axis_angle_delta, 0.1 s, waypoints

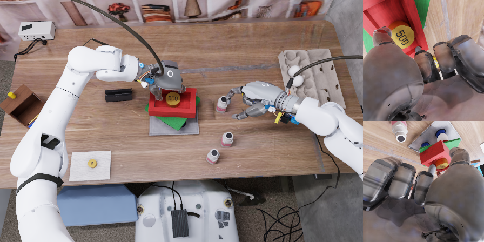R 465 -164 216, -10 49 -87, -98 -21 0, 39, tips -53 -139 232, -49 -187 233, -19 -137 131, 1 -142 128, 18 -151 119. L 560 42 170, 31 12 -94, 37 -93 1, 59, tips -85 130 223, -86 201 223, -42 139 132, -21 145 131, -2 149 119. Camera 102 24 1036, 37 -2 -93, -6 -100 0

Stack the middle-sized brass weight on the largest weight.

right position: 0.1 0.0 0.0; rotation: 0.74 0.04 -0.67 0.4; gripper: 4.2; thumb: 0.0 0.0 0.0; index: 0.0 0.0 0.0; middle: 0.0 0.0 0.0
left position: -0.1 3.9 -0.2; rotation: 0.16 0.01 0.99 4.5; gripper: 6.1; thumb: 0.0 0.1 0.0; index: 0.0 0.0 0.0; middle: 0.0 0.0 0.0
